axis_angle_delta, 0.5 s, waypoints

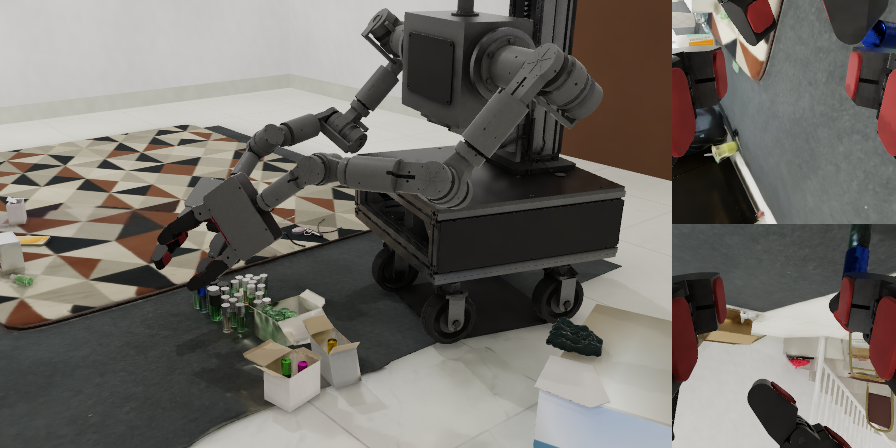R 714 -98 194, 61 62 -49, -75 66 -10, 106. L 720 -49 234, 57 -56 -61, -38 48 -79, 106. Camera 941 1679 947, -32 -88 -34, -94 34 0

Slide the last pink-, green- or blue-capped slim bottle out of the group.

right position: 0.3 0.6 0.1; rotation: 0.90 -0.35 -0.24 0.6
left position: 0.4 0.4 0.0; rotation: -0.89 0.45 -0.11 1.0; gripper: 10.6
